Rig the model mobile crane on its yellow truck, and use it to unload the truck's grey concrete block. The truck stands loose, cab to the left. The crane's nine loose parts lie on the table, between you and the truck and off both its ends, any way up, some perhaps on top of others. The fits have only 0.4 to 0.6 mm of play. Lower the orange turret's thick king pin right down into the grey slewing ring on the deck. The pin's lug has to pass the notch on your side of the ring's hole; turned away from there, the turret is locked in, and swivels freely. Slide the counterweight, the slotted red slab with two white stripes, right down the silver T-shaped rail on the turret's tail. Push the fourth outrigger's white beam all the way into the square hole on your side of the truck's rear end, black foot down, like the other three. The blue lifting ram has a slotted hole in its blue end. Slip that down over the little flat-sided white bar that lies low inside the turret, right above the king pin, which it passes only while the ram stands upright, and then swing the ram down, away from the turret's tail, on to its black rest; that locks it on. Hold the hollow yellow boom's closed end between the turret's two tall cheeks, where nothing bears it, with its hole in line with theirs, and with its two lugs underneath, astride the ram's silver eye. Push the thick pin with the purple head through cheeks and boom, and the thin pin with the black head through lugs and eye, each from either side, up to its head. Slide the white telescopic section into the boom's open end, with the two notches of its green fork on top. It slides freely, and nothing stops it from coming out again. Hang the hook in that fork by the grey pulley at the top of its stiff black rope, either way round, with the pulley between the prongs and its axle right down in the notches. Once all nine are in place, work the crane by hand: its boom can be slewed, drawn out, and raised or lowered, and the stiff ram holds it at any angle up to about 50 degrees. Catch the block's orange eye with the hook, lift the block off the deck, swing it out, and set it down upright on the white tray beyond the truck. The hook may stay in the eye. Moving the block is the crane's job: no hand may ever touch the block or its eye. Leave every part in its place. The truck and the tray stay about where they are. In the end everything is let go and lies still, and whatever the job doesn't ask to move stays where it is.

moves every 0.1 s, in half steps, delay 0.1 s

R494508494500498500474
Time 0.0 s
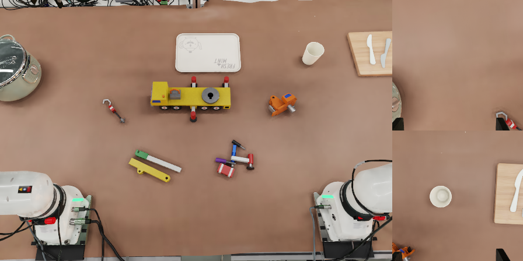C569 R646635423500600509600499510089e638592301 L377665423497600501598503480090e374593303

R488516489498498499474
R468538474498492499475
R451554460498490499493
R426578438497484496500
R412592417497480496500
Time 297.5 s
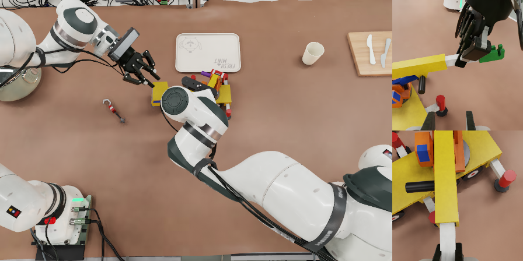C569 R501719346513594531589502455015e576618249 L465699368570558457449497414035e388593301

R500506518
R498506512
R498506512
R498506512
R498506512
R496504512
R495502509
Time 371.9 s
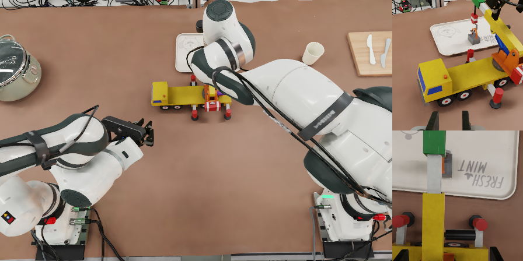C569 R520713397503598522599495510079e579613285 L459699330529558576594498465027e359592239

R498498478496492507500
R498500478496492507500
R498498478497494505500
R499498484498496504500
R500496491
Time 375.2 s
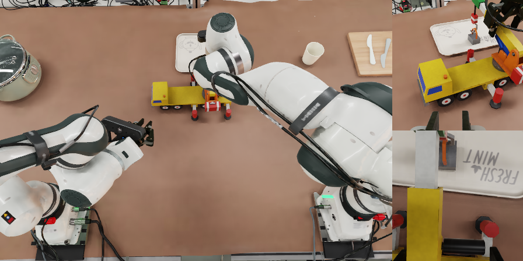C569 R520727397499598519599498512079e576617290 L459699330529558576594498465027e359592239

hold
hold
hold
hold
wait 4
R501498498500500500472
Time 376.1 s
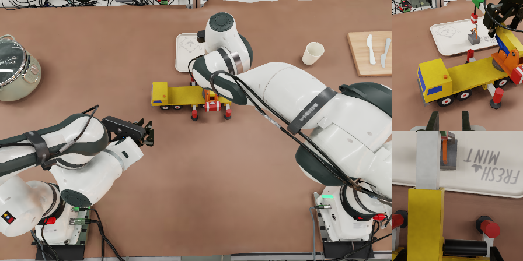C569 R519728397500598519599498513079e576617290 L459699330529558576594498465027e359592239

R501498498500500500472
R501498498500500500473
R502498496500500500491
R502498496500500500491
R502498496500500500491
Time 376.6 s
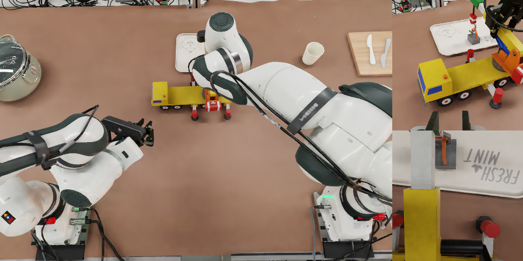C569 R519727397500598519599498513060e576617290 L459699330529558576594498465027e359592239

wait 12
R500500500
hold
R499500502500500500517
R499500502500500500517
R499500502500500500517
R499500502500500500505
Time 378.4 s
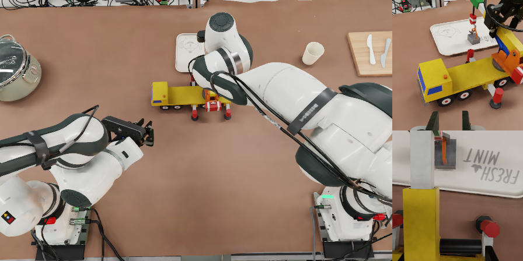C569 R519727397500598519599498513077e576617290 L459699330529558576594498465027e359592239

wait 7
R500492500
R499482497
R499454493
R500430487
R504412463496500498512
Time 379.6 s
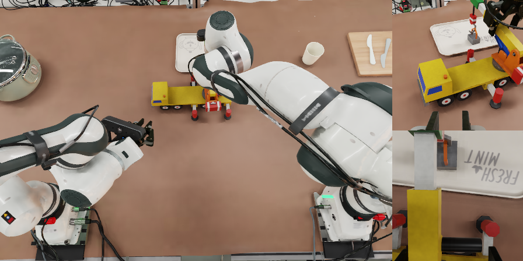C569 R519723397499598519599498513077e578615289 L459699330529558576594498465027e359592239

R507408440492500498512
R512438400485498499511
R520472368478496499500
R525498364478496499500
R526510374478498499500
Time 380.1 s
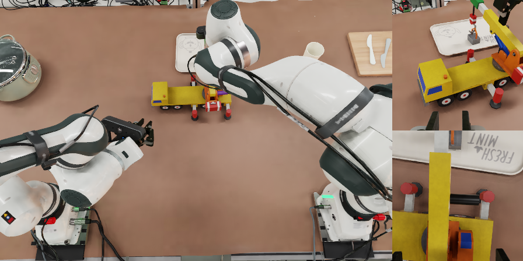C569 R520712381499600509599499517089e585606284 L459699330529558576594498465027e359592239

R522508407485498499500e553458490
R518502437489500499500e543468496
R512496465
R505494482
R501494494
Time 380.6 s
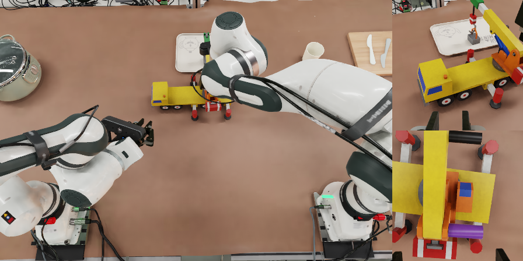C569 R523714368500600501598500519089e591601281 L459699330529558576594498465027e359592239

R499496497
R499496497
R498496499
R498496499
R498496499
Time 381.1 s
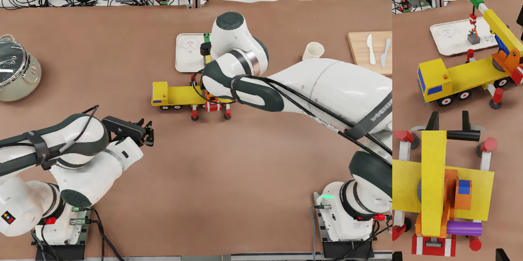C569 R523714368500600501598500518089e592600281 L459699330529558576594498465027e359592239

R500496500
hold
hold
hold
hold
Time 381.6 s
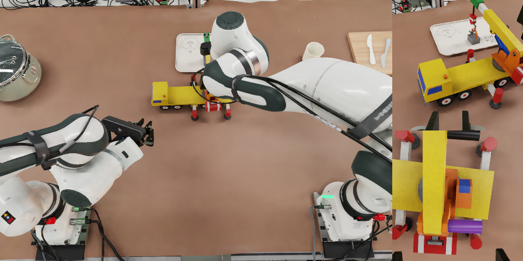C569 R523713368500600501598500517089e592600282 L459699330529558576594498465027e359592239

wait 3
R496512503
R495524502499502502500
R494548503
R492568507
R491574509
R491576513
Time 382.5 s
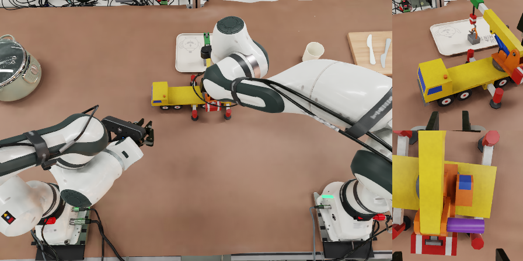C569 R523719366499600500599501516089e591601282 L459699330529558576594498465027e359592239

R492564516
R492552516
R492536516
R492524516
R492518516
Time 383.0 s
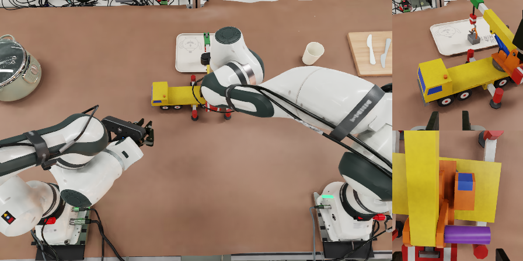C569 R523725366500600500599500515089e588603283 L459699330529558576594498465027e359592239

R492516516
R493516517
R494512515
R494506511
R494502506
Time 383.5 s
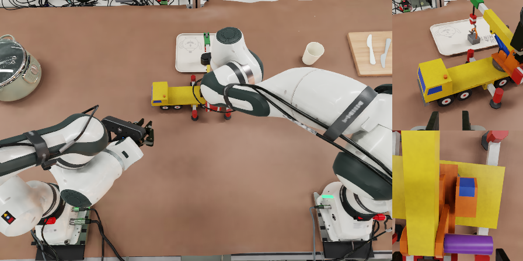C569 R522728368499600500599501516089e586605283 L459699330529558576594498465027e359592239

R496498503
R498496499
R502494496
R505496496
R505496496
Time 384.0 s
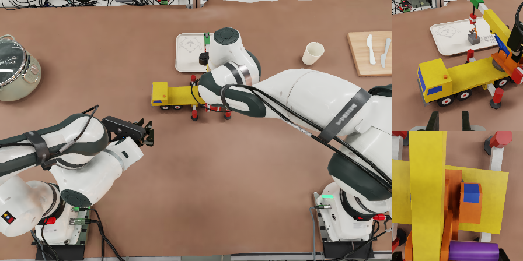C569 R521728369499600501599501517089e585606283 L459699330529558576594498465027e359592239

R503496495
R504498493
R502498492
R502498492
R501496494
R500496496499500502480
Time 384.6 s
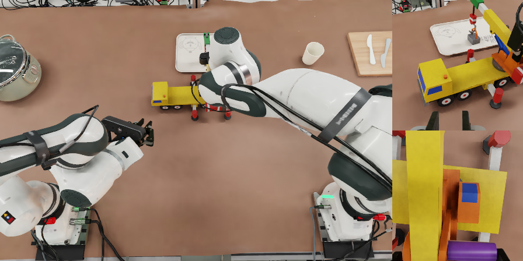C569 R522728369500600501599500516089e585606283 L459699330529558576594498465027e359592239

R500496496499500502480
R500496496499500502481
R500498496499500502490
R500498496499500502490
R500498496499500502490
R500498496
R500498496
R500498496
R500498496
R500496496
R500496496
R500496496
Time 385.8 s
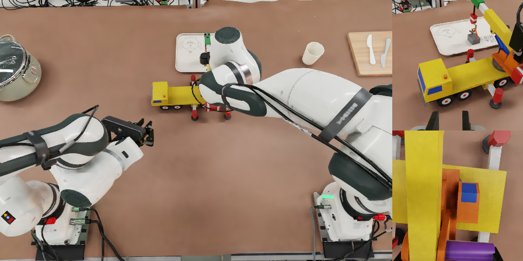C569 R522728369499600500599501516079e585606283 L459699330529558576594498465027e359592239

R500496496
R500496496
R499496497
R499498497
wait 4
R500500500
R500500500500500500514
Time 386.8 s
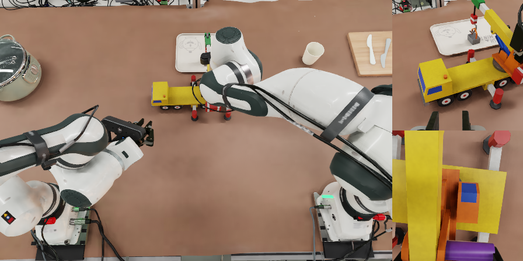C569 R522728368499600500599501516079e586605283 L459699330529558576594498465027e359592239

R500500500500500500509
R500500500500500500509
hold
R508510506
R510516512
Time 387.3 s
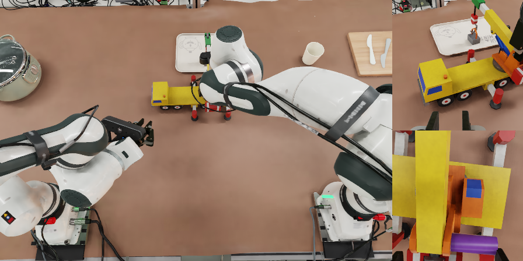C569 R521726367497600499599503516087e587604283 L459699330529558576594498465027e359592239

R509516514
R504512514
R501510514
R501510516
R501500516
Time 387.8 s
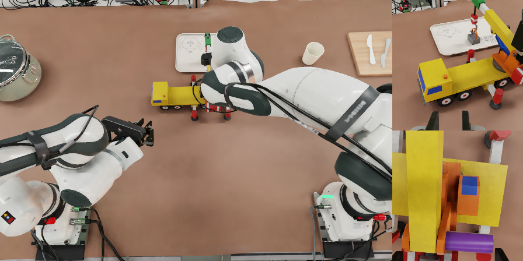C569 R522727366498600499599503516088e587604283 L459699330529558576594498465027e359592239

R500490513
R497464510
R497438510
R496418503
R498404492
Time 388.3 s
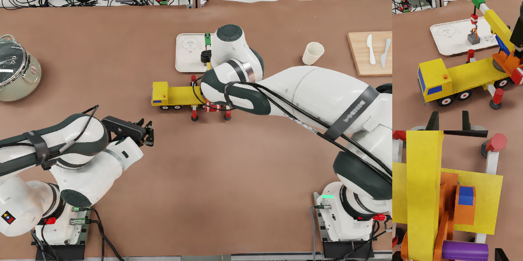C569 R523723370499600502598501518087e588604283 L459699330529558576594498465027e359592239

R498414483
R500428479495504502500
R501452480495504502500
R501470480
R502480483
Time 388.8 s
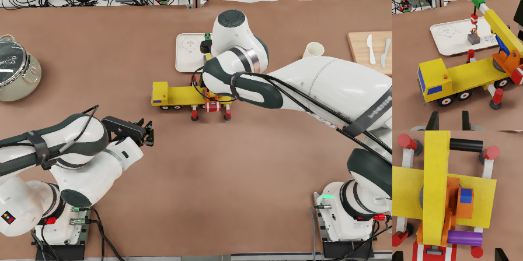C569 R522714370498600501598502518088e592601282 L459699330529558576594498465027e359592239

R500484482
R500484482
R500484482
R500484487
R500486491
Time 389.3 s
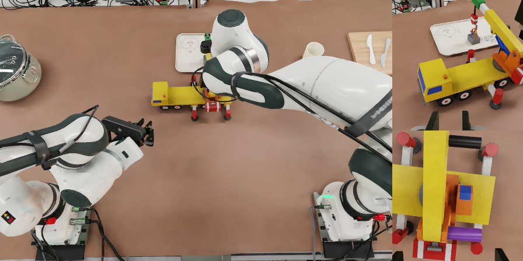C569 R522713369499600500599501517087e592600282 L459699330529558576594498465027e359592239

R500490496
R501496498
hold
hold
R502504501
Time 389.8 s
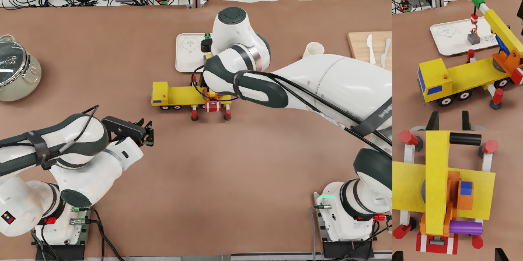C569 R522711368498600500599502516088e593599282 L459699330529558576594498465027e359592239

R502504501
R502504501
R500504500
R500504500
hold
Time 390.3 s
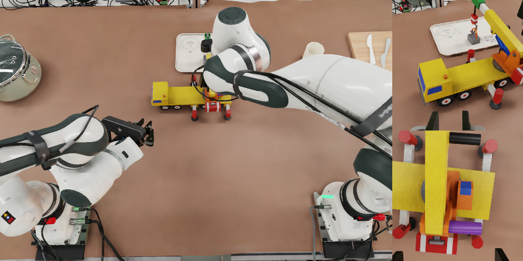C569 R522711368498600500599502516088e593599282 L459699330529558576594498465027e359592239

hold
hold
hold
hold
hold
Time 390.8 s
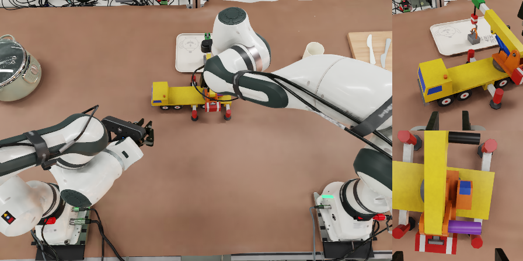C569 R523711368498600499599502516088e593599282 L459699330529558576594498465027e359592239

done
